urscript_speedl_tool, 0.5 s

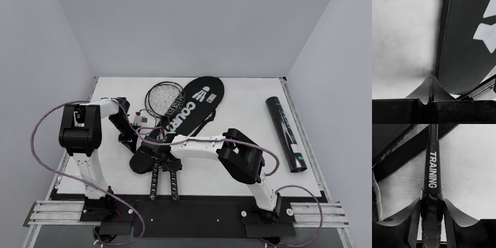R -66 828 341, 0 94 34, 99 -6 16, 26. L -250 837 437, 35 92 -19, 84 -40 -37, 0. Camera 854, -1 82 57, 100 1 0

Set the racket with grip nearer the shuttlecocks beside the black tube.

speedl(in_tool([0.002, -0.002, -0.008, -0.01, 0.00, 0.00]), a=5) # right
rq_move(255) # right
speedl(in_tool([0.000, 0.000, 0.000, 0.00, 0.00, 0.00]), a=5) # left
rq_move(255) # left
